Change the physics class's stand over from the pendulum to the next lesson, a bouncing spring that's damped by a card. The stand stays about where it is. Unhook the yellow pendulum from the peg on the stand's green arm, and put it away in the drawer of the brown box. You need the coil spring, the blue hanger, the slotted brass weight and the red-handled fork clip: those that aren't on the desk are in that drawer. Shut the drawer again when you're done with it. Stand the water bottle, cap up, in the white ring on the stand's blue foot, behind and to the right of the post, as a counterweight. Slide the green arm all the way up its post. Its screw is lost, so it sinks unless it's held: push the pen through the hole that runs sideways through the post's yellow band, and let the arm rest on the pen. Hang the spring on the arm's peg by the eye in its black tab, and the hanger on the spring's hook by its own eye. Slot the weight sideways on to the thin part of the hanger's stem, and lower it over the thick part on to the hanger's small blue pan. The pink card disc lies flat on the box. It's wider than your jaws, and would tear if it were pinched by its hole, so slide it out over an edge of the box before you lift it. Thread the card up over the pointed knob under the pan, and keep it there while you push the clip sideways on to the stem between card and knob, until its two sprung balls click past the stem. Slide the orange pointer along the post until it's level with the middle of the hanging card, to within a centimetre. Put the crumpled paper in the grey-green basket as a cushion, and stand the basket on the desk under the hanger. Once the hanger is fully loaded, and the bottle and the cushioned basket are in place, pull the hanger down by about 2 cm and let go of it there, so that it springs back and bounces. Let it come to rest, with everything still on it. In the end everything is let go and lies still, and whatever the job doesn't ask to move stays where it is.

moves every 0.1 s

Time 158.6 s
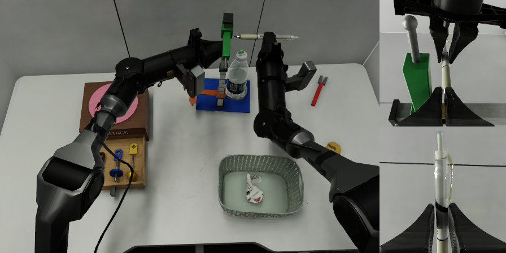C561 R544642386504489599501599511010 L520640378593503538498600498000

R502496499 L499485498503500498500
R502496499 L499485498503500498500
R503497499 L499485498503500498500
R503496499 L499485498503500498500
R502497499 L499485498503500498500
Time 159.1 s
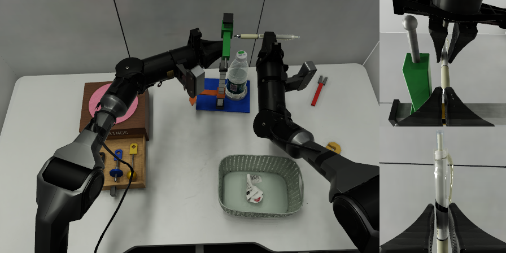C561 R544642386505488599501599512010 L520640378593503538498600499000

R502498499 L499485498503500498500
R502498499 L499486499503500498500
R502498499 L499489499
R502498500 L499493499
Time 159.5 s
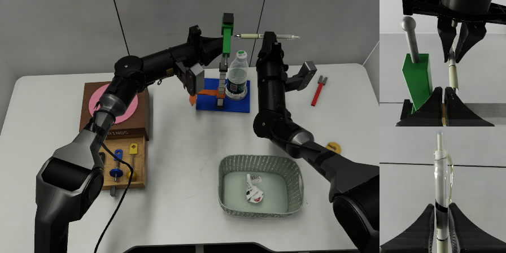C561 R544641386505488599501599512010 L520637377593501538499600501000

R502498500 L499496500
R501498500 L499498500
R501499500
R501499500
R501498500
R501498500
R498498499 L500500500
R496496499 L500503500
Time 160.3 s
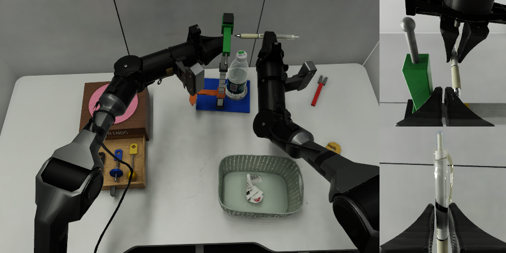C561 R544641386505488599501599512010 L520636377593500538500600502000

R493496500 L500504500
R492497500 L500506500
R492498500 L500506500
R492499500 L500506500
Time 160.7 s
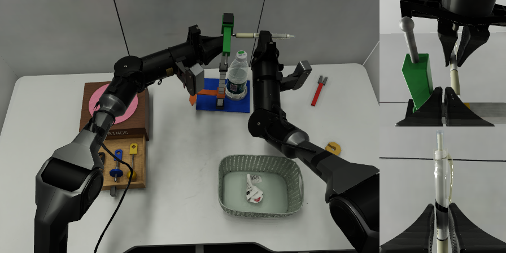C561 R541641386505488599501599512010 L520636377592499538500600503000

R492499501 L500506500
R492499501 L500506500
R492499501 L500505500
R492499501 L500506500
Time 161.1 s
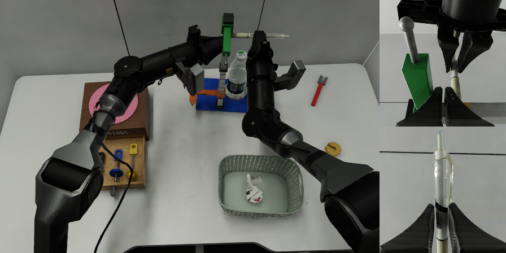C561 R538641386505488599501599512010 L520636377592499538500600503000

R489498501 L500506500
R487498501 L500506500
R488499501 L500506500
R488499501 L500506500
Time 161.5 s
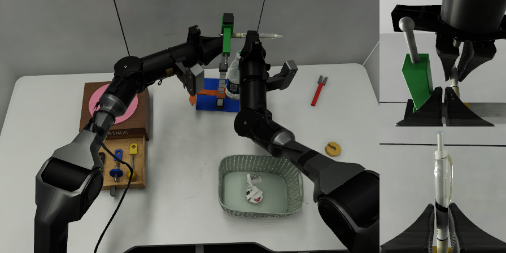C561 R534641387505488599501599512010 L520637377592499538500600502000

R492499502501499500491 L500504500
R493499502 L500503500
R494499501
R493499501
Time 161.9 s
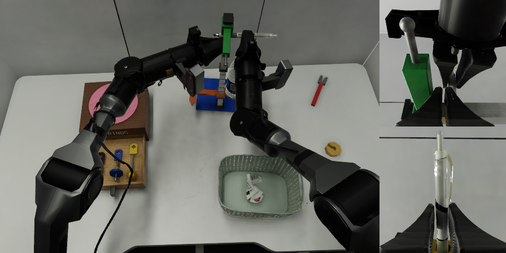C561 R531641387504487599501599513010 L520637377592500538500600502000

R493499502
R494499501
R497499501
hold
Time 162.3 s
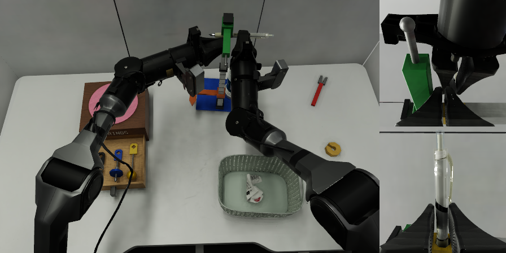C561 R529641387504487599501599513010 L520637377592500538500600502000

hold
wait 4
L500505500
L500510500
L500514500
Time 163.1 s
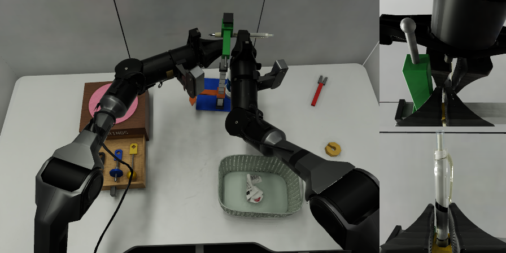C561 R529641387504487599501599513010 L520639377592500538499600501000

L500513500
L500509500
L500509500
L500511500
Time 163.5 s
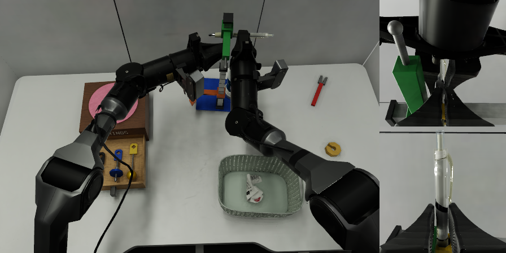C561 R529641387504487599501599513010 L520641377592500538500600502000

L501512500
L501512501
L501512501
L501511501
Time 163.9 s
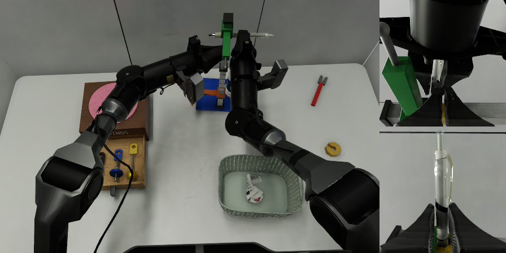C561 R529641387504487599501599513010 L520643377592499538500600503000

L501511501
L501509501
R500499500500499500531 L501509501
R499499500500499500531 L501509501
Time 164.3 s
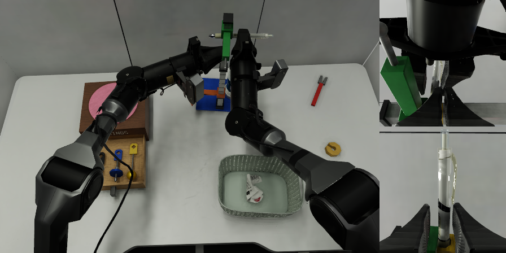C561 R529640387504487599501599513027 L520643377592499538500600503000

R499500500500499501522 L501509501
L501508501
L501508501
L501507501
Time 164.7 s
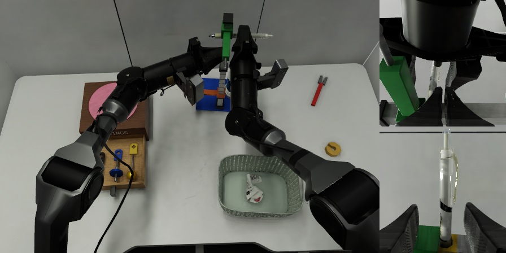C561 R529640387504486599501599514040 L520644377592499538500600502000

L501506501
L500506501
L500505500
L500503500
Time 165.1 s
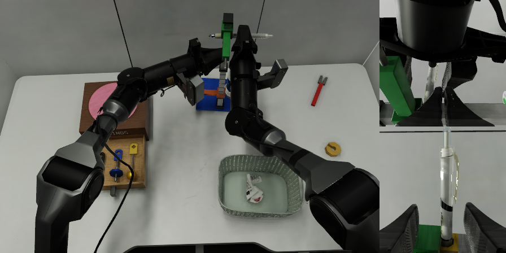C561 R529640387504486599500599514040 L520645377593500538500600502000

L500502500
hold
hold
hold
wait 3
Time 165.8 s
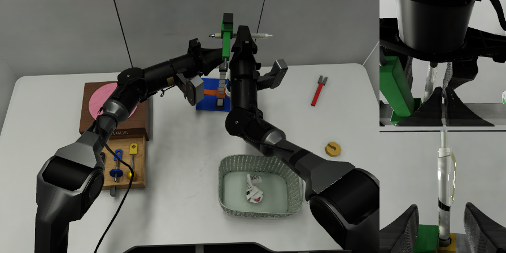C561 R529640387503487599500599513040 L520645377593500538500600502000

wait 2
R499502486 L487502496
R499505473 L473502491
R498505464499499498500 L463501486498497499500
R495502461499497496500 L456495486496494498500
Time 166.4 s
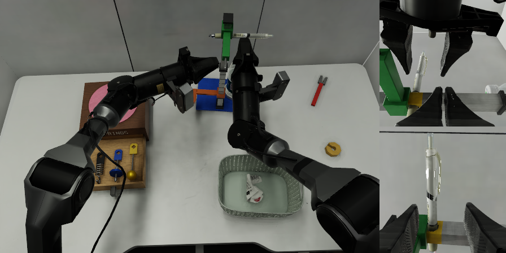C561 R529645380502491600503600509040 L512649374592502539499600497000

R496498470499497496500 L466492489497494497500
R496500480497494493500 L473494490494491497500
R496502487494491489500 L475498490490488497500
R496507489490488485500 L475501491486485497514
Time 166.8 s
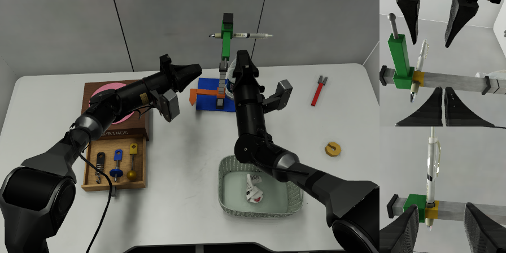C561 R528646373493496600510599504040 L503650369588503548503599487002

R497511490489488482500 L474503494485482497512
R500514490489488482500 L474504496484481496512
R500516488489488481500 L475504496484481496505
R502517485488488481505 L477505494484482496507
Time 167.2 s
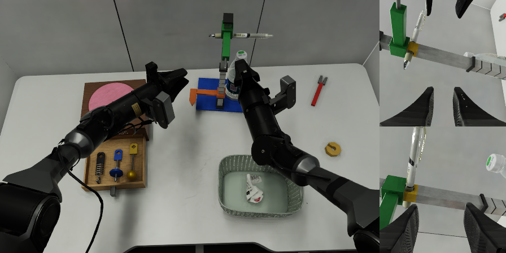C561 R528651369480512597529595494041 L494653367577510563511595471017

R503518483488488481505 L478505493483482496505
R506519481488488481500 L478505492483482496508
R507521479489488481500 L478506492482482496506
R509522477489487482500 L477507492482483496505
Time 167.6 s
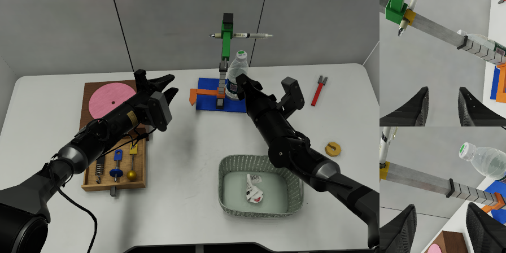C561 R530658363472531591549586486044 L487656364563521575522587457026

R510522475489487482500 L477507491482483496500
R513522473488488482500 L477508491483483496500
R515523471488488481500 L477509491483482496500
R517523469488489481500 L477509491484482495506
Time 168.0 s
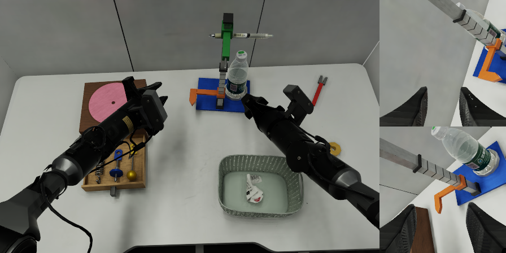C561 R535666354467549581568572484044 L479660361549534580535577447029

R518524467488489483500 L477509491484481496506
R512515477491493488500 L484505493489487497500
R513514478491494488505 L486505492489489498500
R517515475491495486505 L485507491488489497500
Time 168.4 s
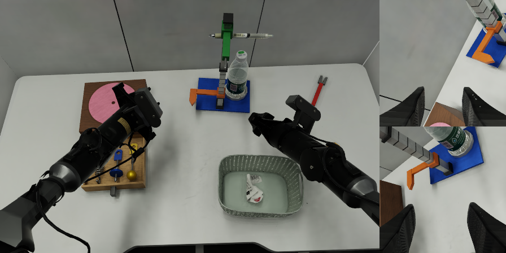C561 R540672345468562571580558485047 L473663359537544582547567443033

R516513478492496488500 L488506492490491498500
R518515475491495488500 L486507492489490498500
R519516473490494489500 L485507491489488498500
R517514475491494490500 L486505492490489498500
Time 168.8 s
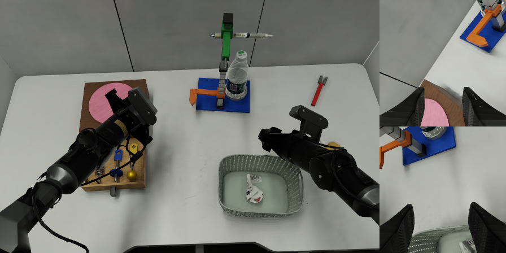C561 R547678337474574562588544484048 L469667357529554579557557440033

R518514473491494490500 L486504493490488498500
R519514470490494490500 L485505493490489498500
R518512472491494490500 L487503494490490498500
R519512471490494489500 L486502494490489497500
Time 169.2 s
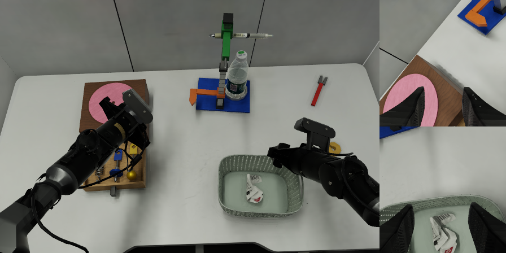C561 R553682327480583552594532486048 L464672353521564574565547441033

R522512469489493489500 L485502495490488497500
R521512470490494490500 L485502496491489497500
R521512468489494490500 L483503496490487497500
R522511467489494489500 L481506495489486497500
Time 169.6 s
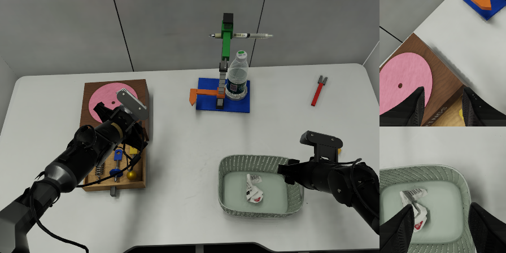C561 R561686317487590541598519489048 L460675351514572568573538444033

R518508473491495491500 L483505496490488498500
R515506478492496493500 L482509495488487498500
R512504482494497495500 L480513494486485497500
R507502488496498497500 L477517493484483497500
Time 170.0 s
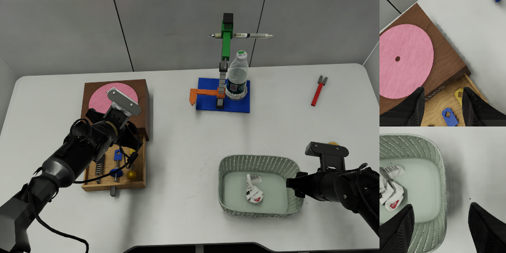C561 R566688310493594532599510491048 L454679348507581559582528451033

R503501494 L476519492483482497500
L476519492483482497500
L477519491483482497500
L477519491483483497500
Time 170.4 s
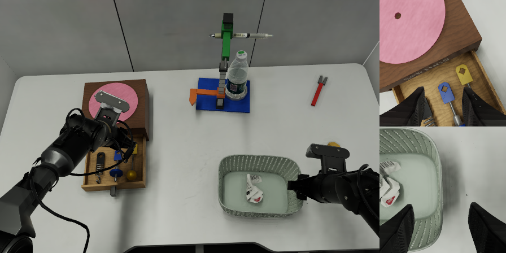C561 R567689309494595531599509492048 L447686345500590543592517464033

L477519491483483497500
L477519491483482497500
L477519491483482496500
L478518491484483497500
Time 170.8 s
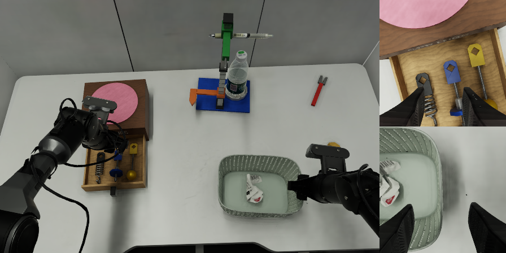C561 R567689309494595531599509492048 L440693341498597525598507481033

L480516492485485497500
L484512493488488498500
L487509495490490498500
L489507496492492499500
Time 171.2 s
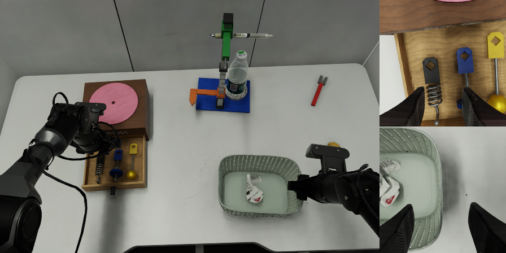C561 R567689309494595531599509492048 L435698339498599512600502494033

L490505497493493499500
L491504497494494499500
L491504497494495500500
L492504497494495500500
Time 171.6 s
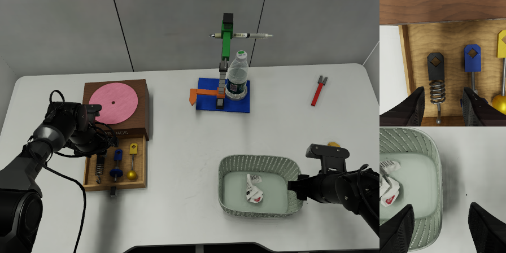C561 R567689309494595531599509492048 L433700338499600505600501500033

L492504497494495500500
L493502498496496500500
L495500499497497500500
L497498500
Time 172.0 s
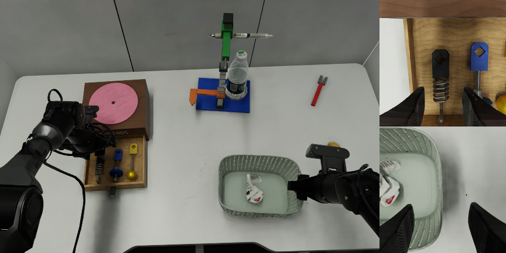C561 R567689309494595531599509492048 L432702337500600502600500504033

L498498500
L498498500
L498498500
L498498500
L498498500
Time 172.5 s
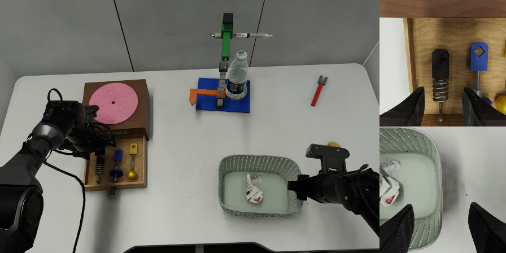C561 R567689309494595531599509492048 L432701337500600501600500505033

L498498500
L498499500
hold
hold
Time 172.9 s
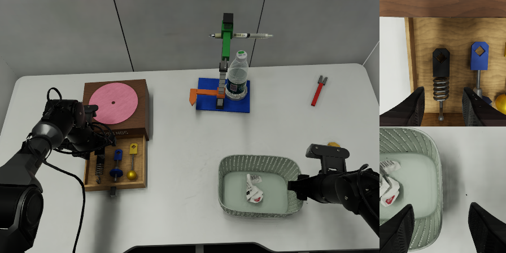C561 R567689309494595531599509492048 L431701337500600501600500505033

hold
R500510503
R500519506
R499526509
R499529510
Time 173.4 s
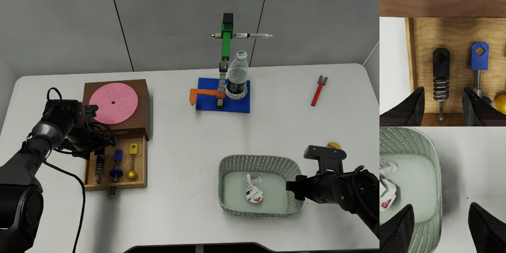C561 R567693310494595531599509492048 L431701337500600501600500505033

R498527510
R499523509
R499516506
R499514505
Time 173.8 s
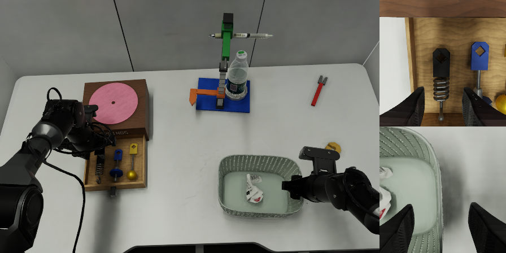C561 R566699313493595531599510492048 L431701337500600501600500505033

R499514505
R500513504
R500509503
R500506501
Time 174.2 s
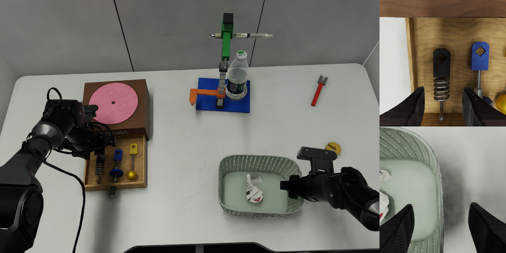C561 R566701314493595531599510492048 L431701337500600501600500505033

R500505501500499500460
R501505501500499500460
R501505500500500500467
R500505500499500500487
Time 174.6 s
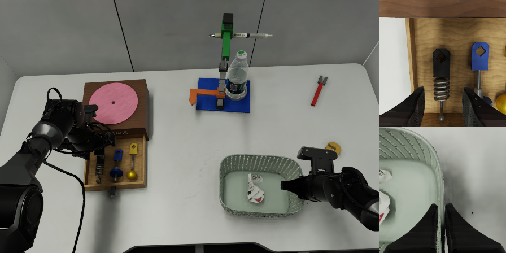C561 R566701314493595532599509493004 L431701337500600501600500505033

R500505500
R500505500
R500505500
R499501500
R500497500
R500495500
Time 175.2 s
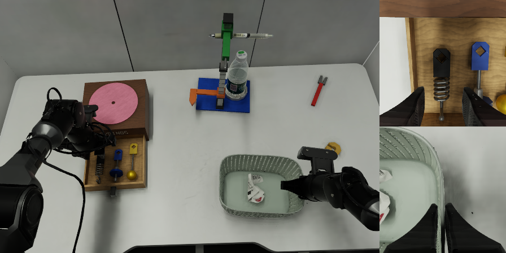C561 R566701314493595531599509493004 L431701337500600501600500505033

R500493500
R499493500
R499494501
R499495502
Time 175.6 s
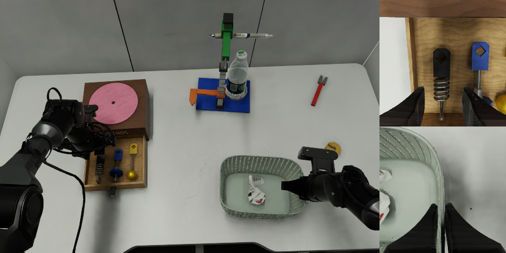C561 R566701313494595529599509492004 L431701337500600501600500505033

R499495503
R499495503
R499495503
R499495503
R499495503
R499496503
R499497503
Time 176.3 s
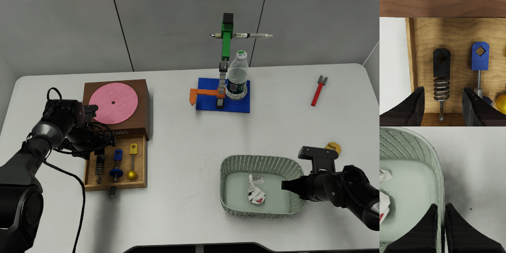C561 R566700313494595530599509493004 L431701337500600501600500505033

R499498502
R499498502
R499498502
R499498502
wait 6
R492500513
R484500525
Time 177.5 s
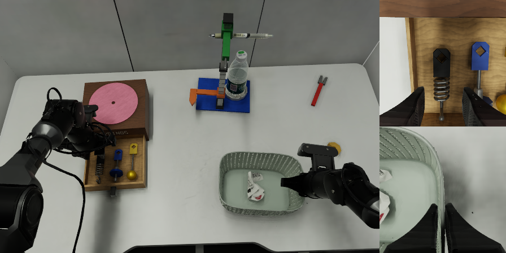C561 R565699316493595531599510492004 L431701337500600501600500505033

R486501522
R485504524
R483505527
R479505532499500498497
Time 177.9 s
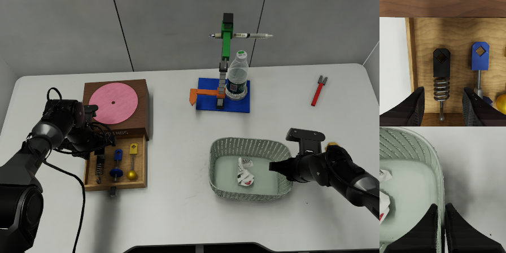C561 R559698326493594532599511492004 L431701337500600501600500505033

R478504534
R478505534
R479505534
R480505535
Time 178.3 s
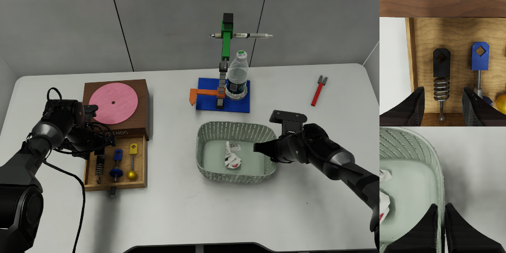C561 R551698338493594532599510491004 L431701337500600501600500505033

R482505536499500499497
R486505529
R492505526
R496506523
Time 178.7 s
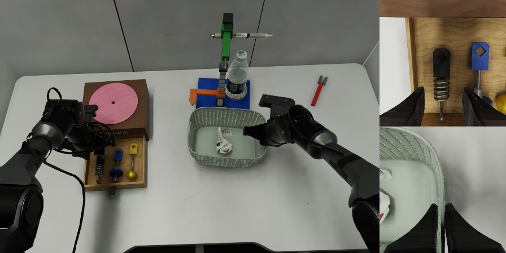C561 R546698349493594533599510491004 L431701337500600501600500505033

R499506521
R501507518
R503508514
R504509512
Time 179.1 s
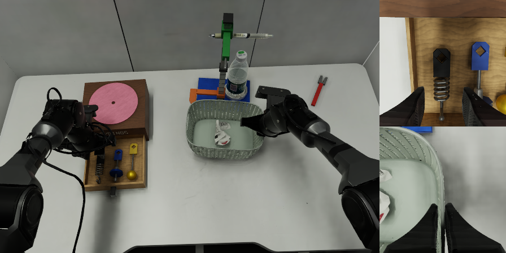C561 R546699355494594533599510492004 L431701337500600501600500505033

R503509510
R503508507
R502509503
R502512501
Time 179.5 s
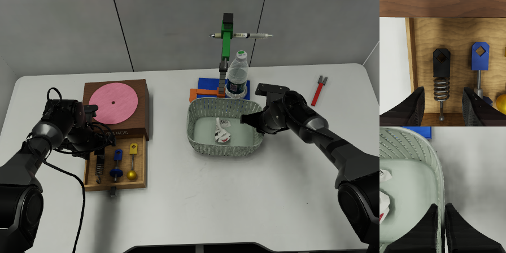C561 R546700357494594532599509491004 L431701337500600501600500505033

R502514500
R502512501
R502510501
R502508501
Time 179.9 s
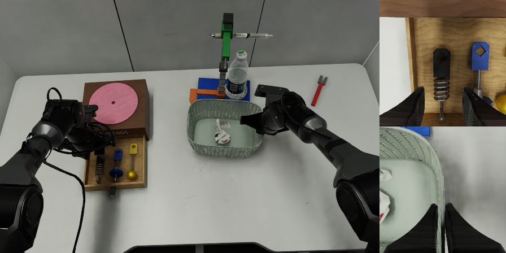C561 R546701357494595532599509491004 L431701337500600501600500505033

R501508500
R502507500
R502508500500500500540
R502508500500500500540
R502508500499500499531
R502509498498500499511
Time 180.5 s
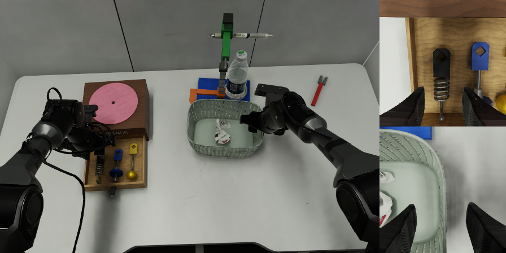C561 R546701358493594533599510491045 L431701337500600501600500505033

R502509497
R502508498
R502508498
R502508498
R503509498
R502509498
R502507498
